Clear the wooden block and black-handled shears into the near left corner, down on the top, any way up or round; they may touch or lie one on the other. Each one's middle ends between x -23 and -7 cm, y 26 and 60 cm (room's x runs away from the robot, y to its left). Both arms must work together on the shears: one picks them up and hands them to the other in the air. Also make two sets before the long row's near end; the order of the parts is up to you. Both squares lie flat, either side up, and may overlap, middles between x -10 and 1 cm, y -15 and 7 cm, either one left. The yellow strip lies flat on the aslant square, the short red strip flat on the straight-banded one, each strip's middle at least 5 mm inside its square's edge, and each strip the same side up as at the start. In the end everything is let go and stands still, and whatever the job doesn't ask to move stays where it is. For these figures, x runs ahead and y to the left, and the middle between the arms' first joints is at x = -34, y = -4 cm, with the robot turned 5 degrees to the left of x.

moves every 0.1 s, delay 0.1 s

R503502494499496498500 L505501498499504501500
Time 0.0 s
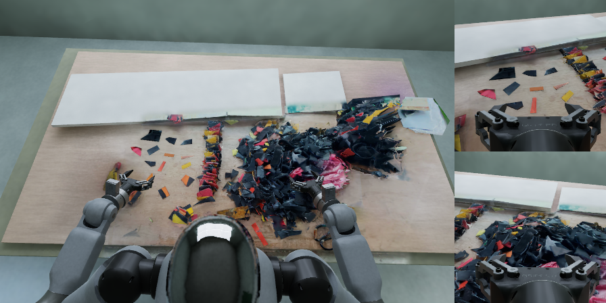C563 R582761361480555581598503522102e612718211 L411768364527560575595494470102e371713218

R505503487499492497500 L509502497498508502500
R514508472497483493489e523448491 L518504493496517504500e469458523
R520512459495476490489e524438490 L525505490495525505500e461445535
R527516452493473486483 L529507487494530506495
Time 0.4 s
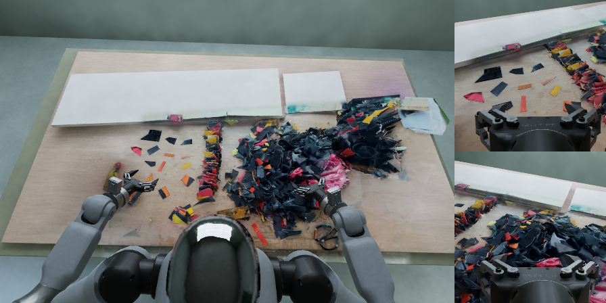C563 R583762353469558575592498540097e617707208 L419768361539564567588496453102e364704224

R528516449493472487488 L528508487493530507495
R528514450494471487484 L529507488493530507494
R529514450494471487489 L531506488494531507500
R527513451494471488484 L534509486494527507495e490454569
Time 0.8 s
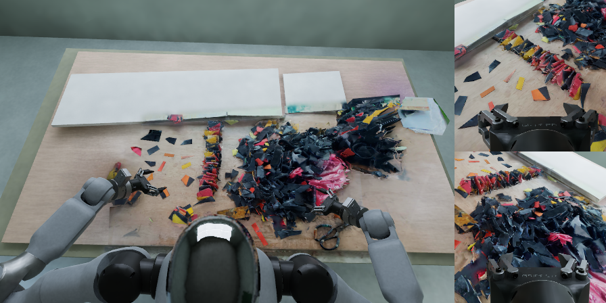C563 R593768330451572549560487579076e622691207 L435771354558574534555496416096e354684249

R527513451494471488488 L538509485494523508500
R527515454495472487483 L549511480495515509494
R526516456495471487488 L557511477496508510495
R524521462494471488486 L565513467496507509493
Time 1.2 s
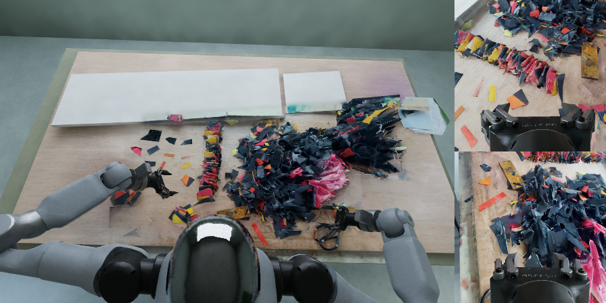C563 R601773312450583525524486596060e624685210 L449775349554582518537496407091e355669275

R525526469494471488492 L566511469497508509495
R524532476494471489495 L565510470496507510493e553472589
R523536482494472489500 L565510472497507510495e567476589
R519533490495477491500e515486540 L562512474498507510493
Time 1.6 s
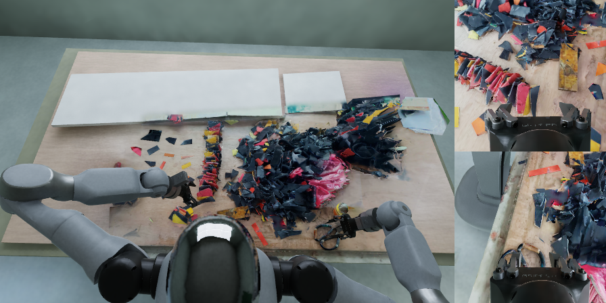C563 R612785300460592499480493598049e629681219 L475779338543589510531496405083e372658308

R515529494496481493500e512487538 L562514473497507510495
R511521495497487495500 L558520478497506510493e592500559
R506514496497492497500 L554527483498506510500e598500547
R503507498498497498500 L539530491499505508500
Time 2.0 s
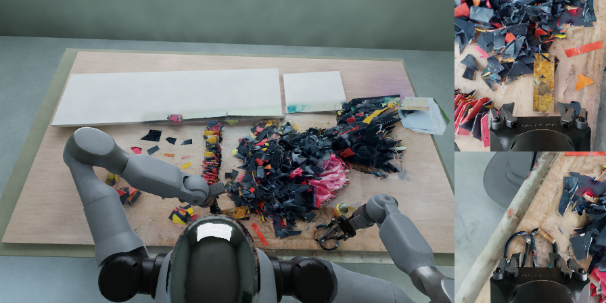C563 R617795298470594486457500590049e634677232 L499787327530595502523495403075e404657334

R501503499 L529529494499503506500
L516522499499501504500e543503509
L511514499500501502500e533496504
L502506505
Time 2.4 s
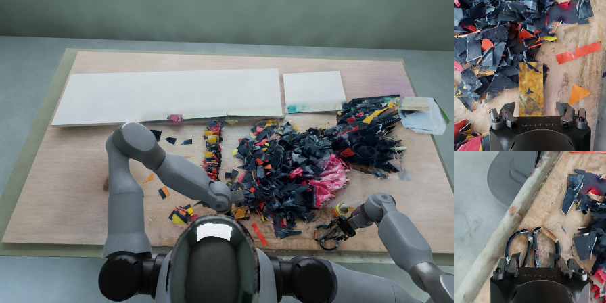C563 R618796298472595485456501590049e634677234 L509797323523597499519495402074e428660342

L501502503
hold
hold
hold
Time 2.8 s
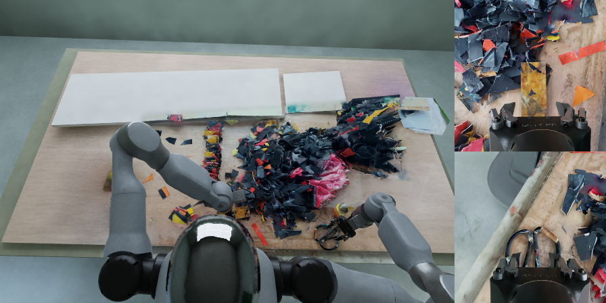C563 R618796298472595485456502590049e634677234 L509798324522598500519496402074e431660342

hold
R501502500 L500503500
R503505500 L500506501
R503504500 L500505501
R504504500 L501505502
R504505500 L502506501e508500501
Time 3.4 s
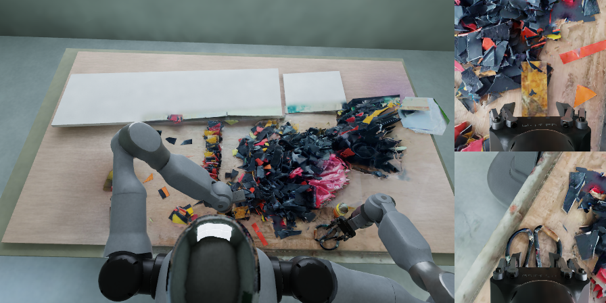C563 R618797298472595485456501590049e635677235 L509799324522598500519496402074e432661342

R504505500 L501506501e508499501
R504505500 L500505502
R504506500 L500505504
R504506499500499500500 L501505502
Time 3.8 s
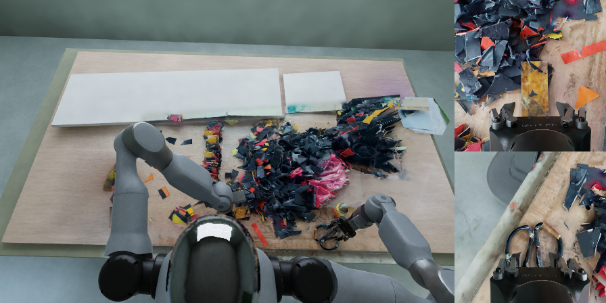C563 R620799298472595485456501590049e635676236 L510801324522598500519496402074e434661343

R503506499 L500506500
R502506500 L501507500
R501506500 L500506500
R501506500 L500506501
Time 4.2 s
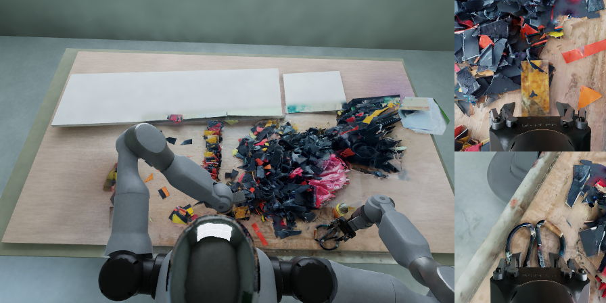C563 R620802298472595485455501589049e635676238 L510804324522598500519496402074e434663343

R501507500 L500506501
R501506499 L500504500
R501504499
R501503500
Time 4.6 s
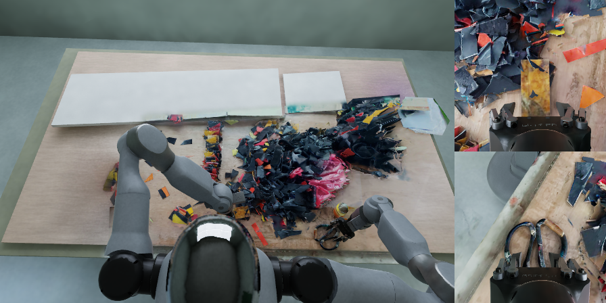C563 R620804298472595485455501589049e636676240 L510806325522598500519496402074e435664343

R501503501
R501504500
R501504500
R501504500
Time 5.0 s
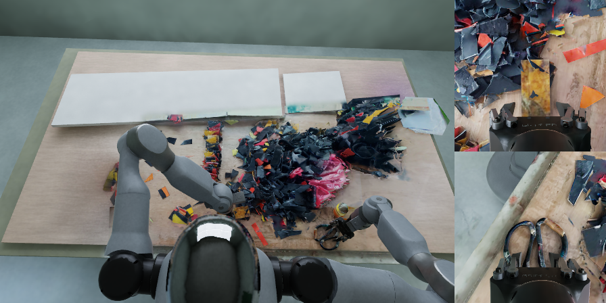C563 R620805298472595485455501589049e636676242 L510806325522598500519496402074e435664343

R501503500
R501503500
R501503500
R500500500
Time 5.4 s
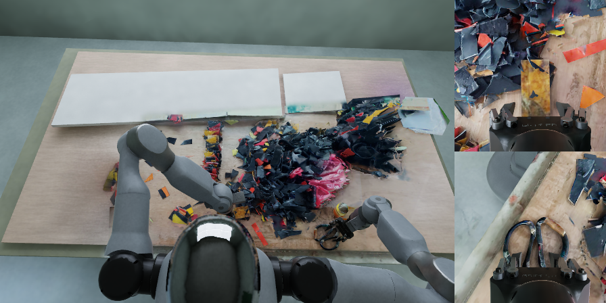C563 R620806298472595485455501589048e636675243 L510806325522598500519496402074e435664343

hold
R500499500
R500498500
hold
hold
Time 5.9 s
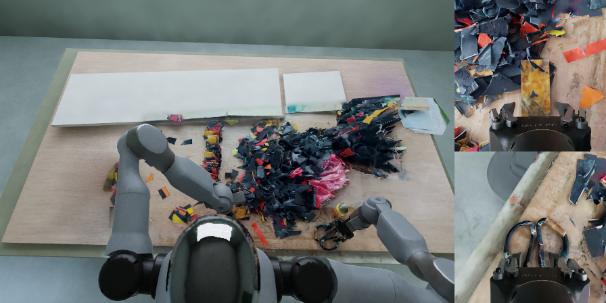C563 R620806298472595484455501589048e636675242 L510806325522598500519496402074e435664343

R501498501500500500460 L500502500
R501498501500500500460 L500504500
R500499501500500501462 L500504500
R500499501500500501469 L500504500
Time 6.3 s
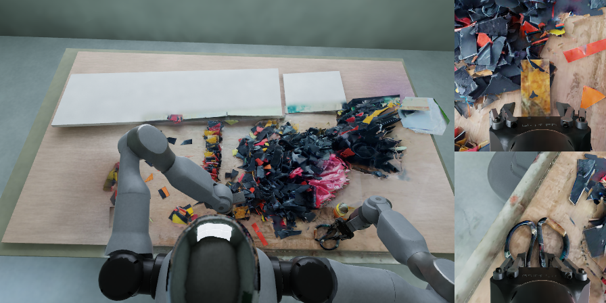C563 R621806298472595484455502589032e636675242 L510807325522598500519496402074e435665343

R501499501500500500469 L500502500500500500460
R499499501500500500469 L499501500499500500460
L500500500500500500460
L499500501500499501460
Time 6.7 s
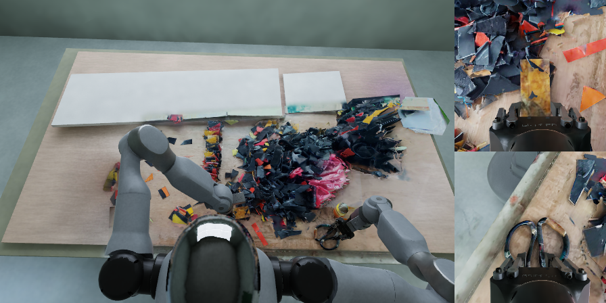C563 R621806298472595484455502589032e636676242 L510807324522597500519495402052e435665343

L499500501500500501460
L499500500500500500460
hold
hold
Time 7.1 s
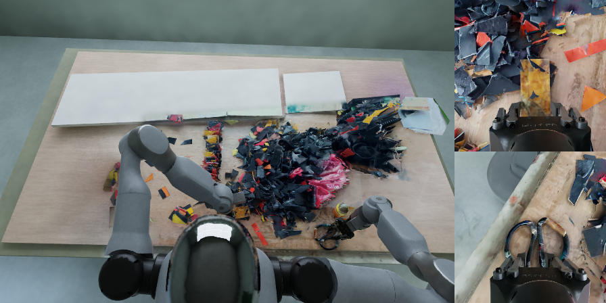C563 R621805298472595484455501589032e636676241 L510807325522598500519496402052e435665343

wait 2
R500492500 L500491499
R500483499 L499482499
R485471493501500501490 L483472501500502500490
R470463486500501502490 L465467500500505500490
R452465487500502504490 L444480498500506500490
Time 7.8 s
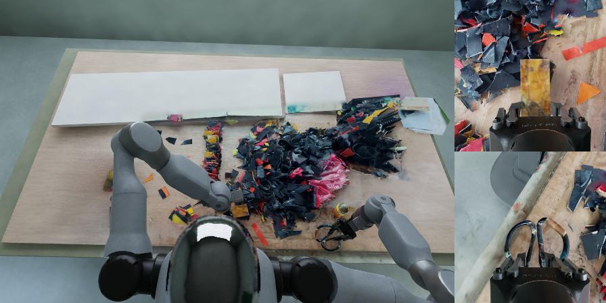C563 R616795294471594483456503590032e634677233 L503798325522598499517495402052e427657341

R444471492500504505490 L434493495500507500490
R440481503500509506490 L428500492499507501490e461472480
R442489513500514505490 L431499494499507500490e466470478
R444494519500515505490 L430499494500507501490
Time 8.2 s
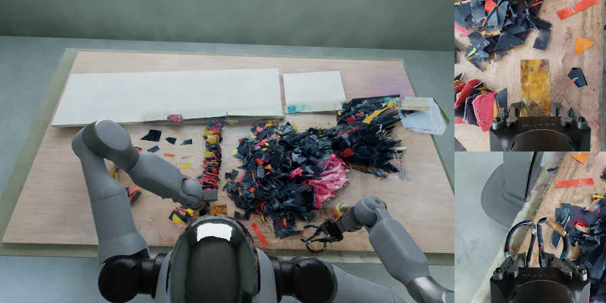C563 R596787294464592486466501594032e632678226 L480796324522597497507496400052e411647334

R444495520499514505490 L430499493500506501490
R445496521499514505490 L432499488499507500490
R444496521499514505490 L432499486499507500490
R445497519499515504490 L434499480500506501490e462486465
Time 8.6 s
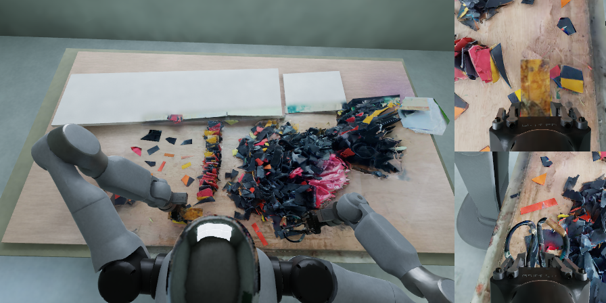C563 R574785304455589495488500599032e634677233 L451796321522597495496496400052e396638324

R444497518499514504490 L435499476500505501490e464488464
R444498516499513504490 L441501468499505500490
R445498515499511503490 L443502466500506500490
R445499513499509501490 L455511471500505500490
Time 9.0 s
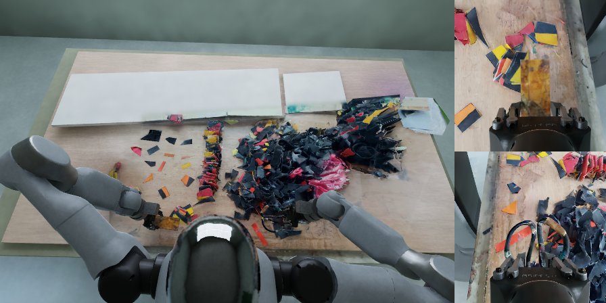C563 R552784313450586505511500599032e636675247 L426797311521598493486496401052e385634312

R445500512499507500490 L465520479499504500490
R445500511499506499490 L479521491
R445500512500506499490 L487519498
R444500512500506499490 L496513502
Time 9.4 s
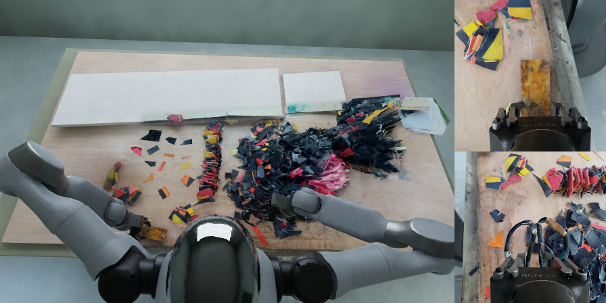C563 R531783320451587511524501597032e634673272 L414803303521597491481495402052e381637310

R445501511500506499490e469498576 L498509504
R444500512500505500490e461497575 L499504504501501501517
R447500513501505499490 L499502504501501501517e496502497
R446500515501507499490 L500500503501501500514e496501496
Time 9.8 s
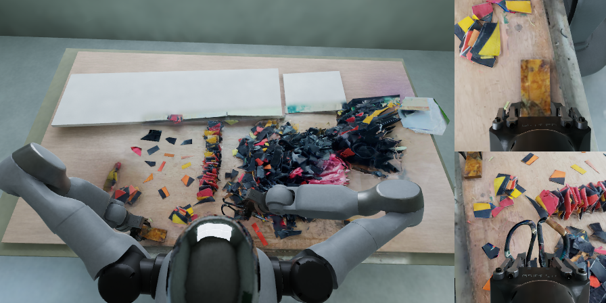C563 R509783326453587516535502594032e621674301 L413806303520598491481495402057e380641311

R444500514500507500490e448508556 L501500503501500500505
R451500512500505500490e448499549 L500500503
R460500514502504499490
R474500511501504499490
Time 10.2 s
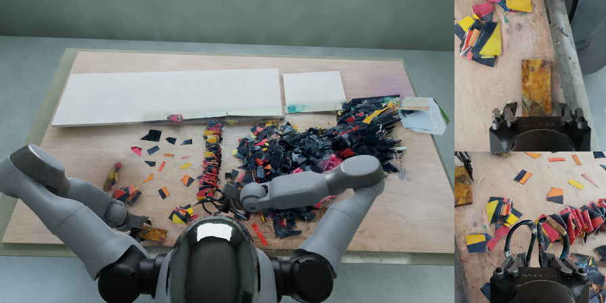C563 R489783331456588520544502590032e604676321 L413807304520598491480495402067e379641310

R481500506e472488519
R492500504e482484512
R499500504
R502501502
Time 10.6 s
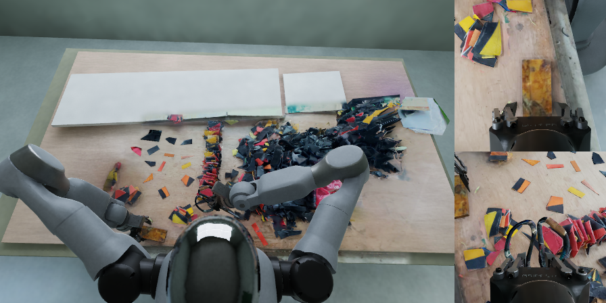C563 R482783333457588521546502589032e595675327 L413807304520598492480495402067e379641310

hold
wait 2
L500491500499501499500
L500483500
L510471509499503497500
